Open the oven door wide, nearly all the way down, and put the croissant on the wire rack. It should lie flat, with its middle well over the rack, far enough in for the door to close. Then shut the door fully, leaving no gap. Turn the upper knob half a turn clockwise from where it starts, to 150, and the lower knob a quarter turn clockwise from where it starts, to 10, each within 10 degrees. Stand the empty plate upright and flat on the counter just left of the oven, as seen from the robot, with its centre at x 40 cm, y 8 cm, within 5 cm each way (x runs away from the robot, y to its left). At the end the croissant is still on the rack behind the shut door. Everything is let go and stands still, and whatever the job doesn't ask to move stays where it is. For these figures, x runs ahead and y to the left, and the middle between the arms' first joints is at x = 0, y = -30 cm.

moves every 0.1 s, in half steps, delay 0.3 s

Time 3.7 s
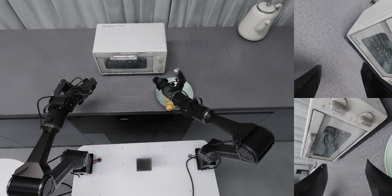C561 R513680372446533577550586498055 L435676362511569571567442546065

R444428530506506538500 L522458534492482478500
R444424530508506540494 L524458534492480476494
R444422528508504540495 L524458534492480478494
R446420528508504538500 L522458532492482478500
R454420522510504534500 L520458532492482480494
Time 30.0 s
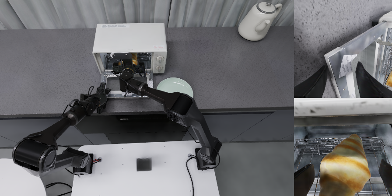C561 R479684403498548588600499503098 L450704367521570568521429567047

R534494444492496500495
R544502440490494502495
R550504432488490504495
R552506434488488506495
R552510436488488508495
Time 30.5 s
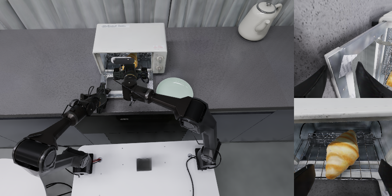C561 R485676388494550586600502506094 L450704367521570568521429567047

R554516440488490508495
R560522446488492510495
R562526450488494512495
R562530454488494512495
R566534464488498512495
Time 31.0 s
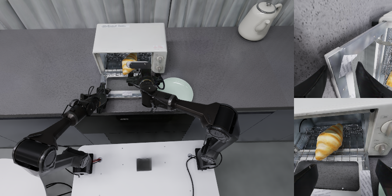C561 R499671376484553583599512511086 L450704367521570568521429567047

R562538472488500512495
R552540478488502510495
R540542484488502506495
R518542490490500502500
R510542494490500500495
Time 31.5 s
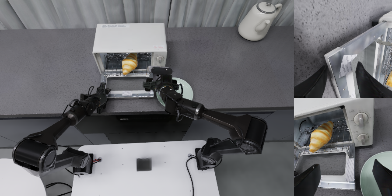C561 R514670368477553582596525511078 L450704367521570568521429567047

R506542496490500498495
R508542498490500498500
R504544500490500498500
R500544500490500498500
R498544500490500496500
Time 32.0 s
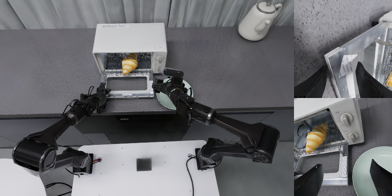C561 R522670366475552582594532508071 L450704367521570568521429567047

R498542500490498496500
R498542500490498496500
R492542500490498496500
R486542502490496492500
R482542502490496492500
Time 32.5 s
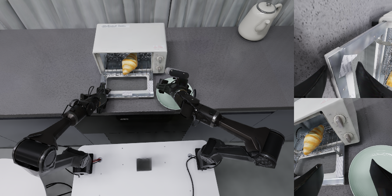C561 R527670365475551582593537505070 L450704367521570568521429567047

R480542504490496492500
R480542504490496492500
R480540504490496492500
R482538504492496492500
R488530502494498492500
R494518502496498494500
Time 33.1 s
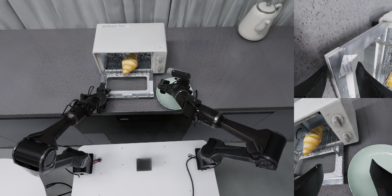C561 R527672365475552582593537505070 L450704367521570568521429567047

R498506500
hold
hold
hold
L500474502498500500493
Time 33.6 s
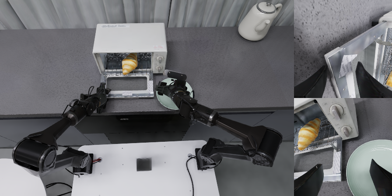C561 R525676365476555580594534505070 L450704367521570568521429567047

L500450502496500500493
L500424510496498500489
L500408518498498502492
L500422520
L500414536508498500493
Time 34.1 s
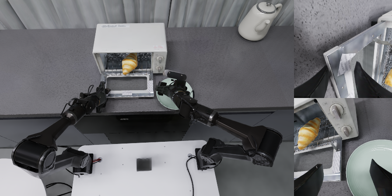C561 R525676365476556579594534505070 L450700367521574564521433571038

L500408548508498500493
L500420544510498500500
L498422556510496500494
L498428558506496500494
L498448544
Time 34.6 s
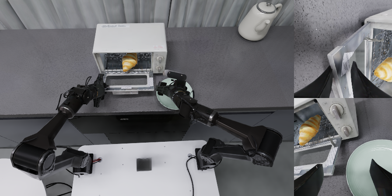C561 R525676365476556579594534505070 L450687371519576562519435574029

R516504492490504500500 L496448550502496502500
R532512484482506500500 L496448556498496502500
R530510486484506500500 L496458544
R544514478476508502495 L494460546498496502508
R556520470468510502495 L494460550498496502508
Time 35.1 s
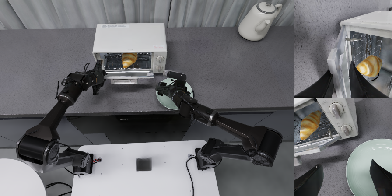C561 R526677364476559577594533503070 L450677381517576563518435573023

R568526464460510506495 L492456548498496502505
R568532460456510512495 L492452538
R560532460458512520495 L494450522
R552534460462512524495 L494450512
R544536464466516530495 L494454498
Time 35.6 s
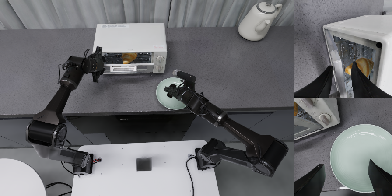C561 R539681358482575563594533487063 L449670392515577562516436575031

R538540466470518534495 L494454492
R532542472476522540495 L482450466
R526542476480524544495 L472444446
R516536484488524542495 L460450428504498500500
R506530490492522540495 L456456418504496500500
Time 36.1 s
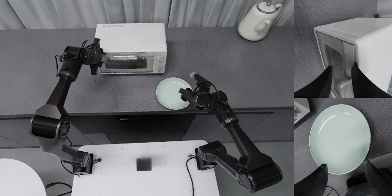C561 R552688350477585547585541467054 L448663395514577562516437576031

R500526494496520538495 L452468414504496502500
R498524496496520538495 L448480416506494502500
R494524496498522538495 L446488420506492502500
R492524498498522540495 L446494424508490504500
R488514500500516532495 L466492450506494502500
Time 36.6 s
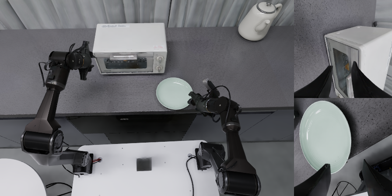C561 R557695347467583546570554453046 L437657381510576564514435575031

R484510504500514532495 L466492452508492502500
R484510504500516532495 L458494448510488504500
R484514504500518534495 L448498438512486504500
R482508504500514530495 L462496458510490504500
R478500506502508526495 L460496458510488506500
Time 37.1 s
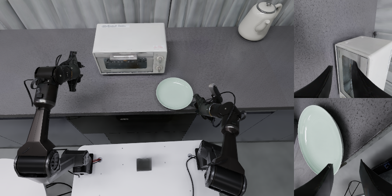C561 R559699346463579549558561446037 L428657368504574567509433574031

R478496506502506522500 L456498452510486506500
R478496506500504520500 L444498442512480508500
R478496506500504520500 L462498460510486506500
R478496506500504520500 L462498464510486506500
R482494506502504518500 L460500464510484508500
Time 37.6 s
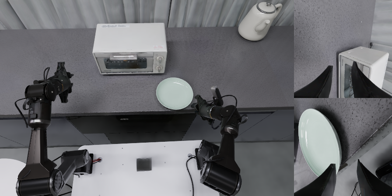C561 R560701346462577551554564444031 L418656356493569572503428570031

R486494506500504514500 L458500464510482508500
R490496504500502510500 L464500470508484508500
R494498502498502506500 L472500480506488506500
R496500500 L474502486504490506500
L478502490504492506500
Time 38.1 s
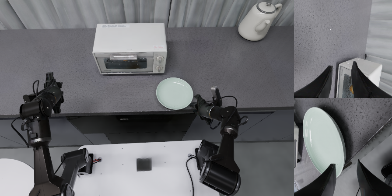C561 R558700347458574553548568444031 L411656347483564575498424564031

L480500492502494504500
L482498494502494504500
L484500496502494504500
L488502496502494502500
L486502496502494502500
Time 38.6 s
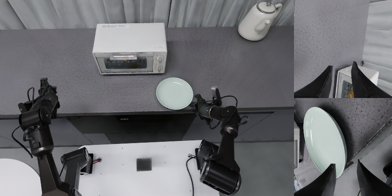C561 R557700347457573553547568443031 L406655342474560575496421561031

L486500500502494502500
L488500504
L492500510
L494500510
L494500510
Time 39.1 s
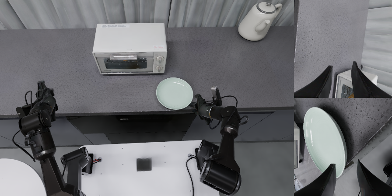C561 R557700347457573553546568443031 L405656340471559575494421560031

L496500510
L496502510
L496504508
L498504506
hold
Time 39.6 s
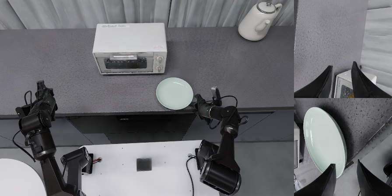C561 R557700347457573553546568443031 L405655340471558576495420560031

hold
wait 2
R492510506
R484520514
R480530520502502500494
R484534526502504498494
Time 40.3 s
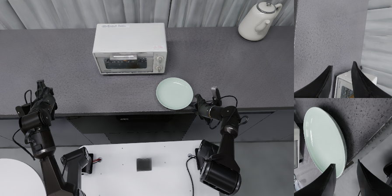C561 R556700346456573552547568444031 L404656341470559575494420560031

R488532526502506498494
R492526524502506498500
R494522522504504498500
R500514514
R500512512504502496500
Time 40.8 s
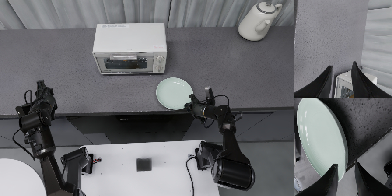C561 R552705349454573550547568444023 L404656341470559575494420560031

R500512510504502494500
R498514512504500494500
R500514512504500494500
R500514512
R502510508504500496492
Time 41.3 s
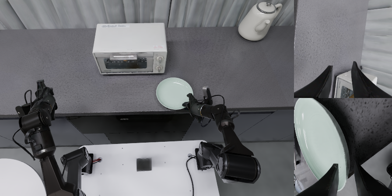C561 R550709352455573551545568443023 L404656341470559575494420560031

R504506504502500494492
R506504500502498494488
R506504498502498494490
R506502498502498494493
R506502498502498494494
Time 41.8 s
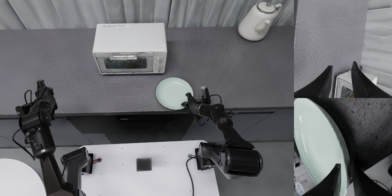C561 R549710354455573552544568442010 L404656341470559575494420560031

R506502498502498494495
R506502498502498496495
R504502498
R502502498
R504502498
R502502498
hold
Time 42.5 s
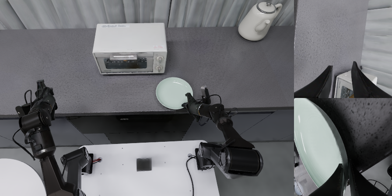C561 R549710354455573552545568443006 L404656341470559575494420560031

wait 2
R486480492500496500494
R470458488500490500494
R446448486500486500494
R426442488500482504494
R430446496502486508494
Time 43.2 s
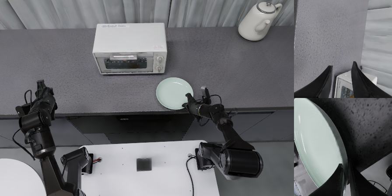C561 R549710353457574551548567444006 L404656341470559575495420560031

R426448506504490508494
R420450516506490508494
R420450522506492508494
R416458530508496508494
R412464534508498508494
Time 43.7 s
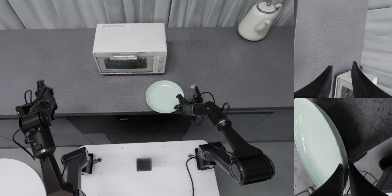C561 R537704348450576542557565450006 L404656341470559575495420560031

R406468538510500510494
R432468536510504510494
R430466538512504510494
R420464538512502510494
R404460540514500512494
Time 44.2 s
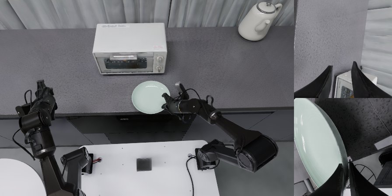C561 R520703349446577535562564454006 L404656341470559575495420560031

R426460536514504512494
R424458536514504514494
R414456536514504514494
R398452538516502516494
R418450534516504516494
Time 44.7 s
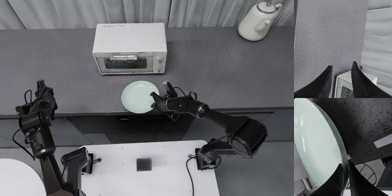C561 R508704350447578532564562455006 L404656341470559575495420560031

R416446532516504518494
R408444532516504520494
R392442532516502520494
R412440528518502522494
R410438526518500522494
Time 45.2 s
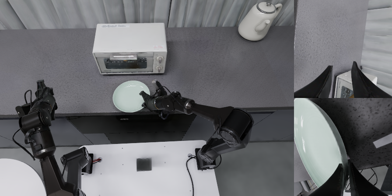C561 R495706353449580531566560456006 L404656341470559575495420560031

R400436524516498524494
R384432526516498524494
R408432520516498524494
R410432518514496522494
R402430518514494522494
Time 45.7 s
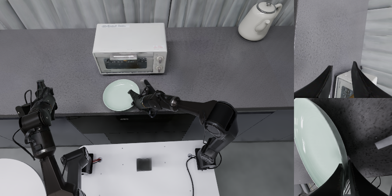C561 R480707355448579532567561457006 L404656341470559575495420560031

R388428522514492524494
R412428514512494524494
R414428514512494522494
R406426514512494522494
R392424516512492522494
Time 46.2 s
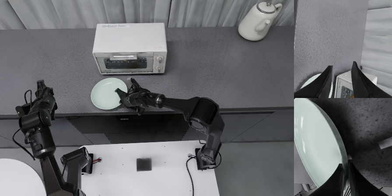C561 R466708358446578532567562460006 L404656341470559575495420560031

R416424510512494522494
R418428516512496522494
R414432524510498522494
R400434530510498522494
R426432520510498520494
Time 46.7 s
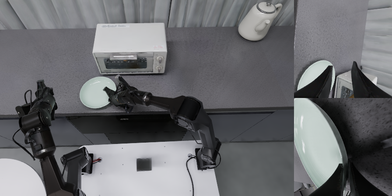C561 R452708361444577531568564463006 L404656341470559575495420560031

R430434526510498518494
R428436534510500518494
R424438542510500518494
R442438530508500516494
R454442526506502514494
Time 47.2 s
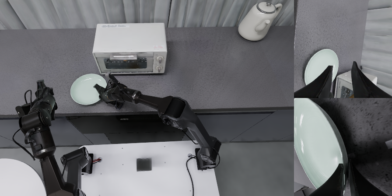C561 R438710368442575531566566465006 L404656341470559575495420560031

R460444528506502514494
R462448528506504514494
R470450526506504514494
R480456518504502512494
R488462512504502510494
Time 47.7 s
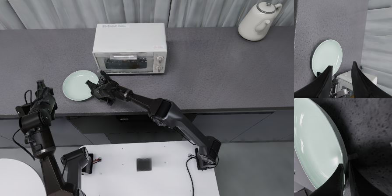C561 R428711373440573532565568466006 L404656341470559575495420560031

R492466510504502510494
R494470508504504510494
R494476506504504510494
R494482506504502510494
R494482506504504510494
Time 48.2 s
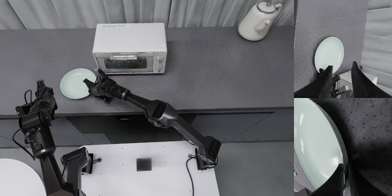C561 R425711375439572533564569466006 L404656341470559575495420560031

R494480508504504510494
R494482506504504510494
R494482506504504510494
R494482508504504508494
R494482506502504508494
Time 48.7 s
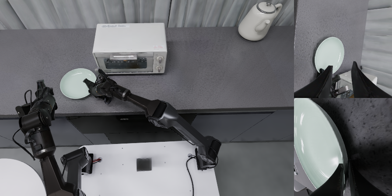C561 R425711375439572533564570467006 L404656341470559575495420560031

R494482506502504508494
R494482508502504508494
R494482506502504508494
R494482506504504508494
R494482506504504508494
R494482506502504508494
R494482506502502508494
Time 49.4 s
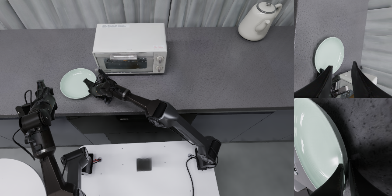C561 R425711375438572533563570467006 L404656341470559575495420560031

R494482506504502508494
R494482506504502508514
R494482506504504508514
R494482506504504508511
R498486504502502506500
R500488504
R500488504
R508480500500504504510
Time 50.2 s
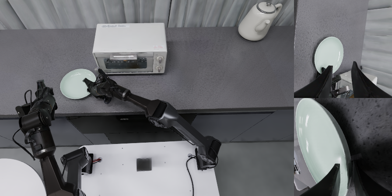C561 R424710375437570534562571467018 L404656341470559575495420560031

R514472496500504502510
R522468492498504502514
R528464488498504500510
R528458488498504500514
R526454488498504502510
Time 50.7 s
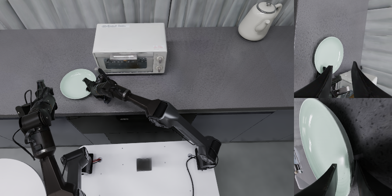C561 R424709376436568534561573468028 L404656341470559575495420560031

R536434480500504504506
R548414470
R572388464506498508500
R586362464512492512500
R558362478516492518500
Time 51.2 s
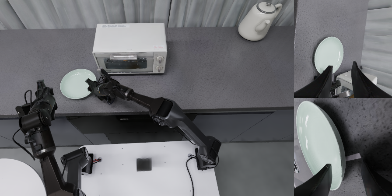C561 R432708372440573532564568466044 L404656341470559575495420560031

R548360500526488528500
R548362514536486534500
R556370518540484534500
R562370522546486534500
R564370524552490534500
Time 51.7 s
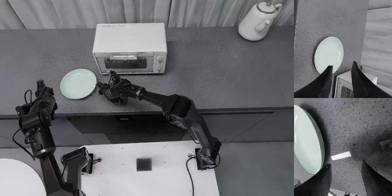C561 R449704366442577528572564472044 L404656341470559575495420560031

R552376524550494532500
R556378528554500530495
R562380530558502526495
R548388528550506524500
R552388532554508520500
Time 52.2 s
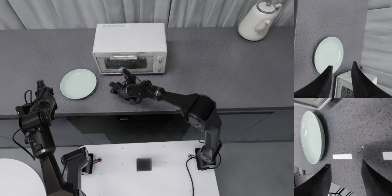C561 R464698367434567535570571494043 L404656341470559575495420560031

R560390534558512518500
R568390536564514514500
R548394532554512512500
R552396534554516508500
R562400536556522502500
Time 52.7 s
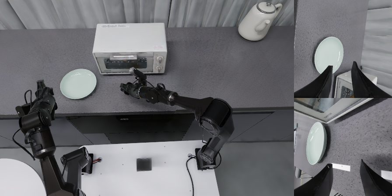C561 R477694370434556550570570514040 L404656341470559575495420560031

R576404540560524498500
R578406540558526492500
R576408536556526488500
R576410538554528484495
R576414536552530480495
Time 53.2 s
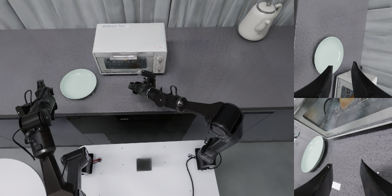C561 R488688374442545567577558528040 L404656341470559575495420560031

R574416536548532478500
R574418536544532476500
R572420536540532472500
R568424534536532472500
R550426526530524482500
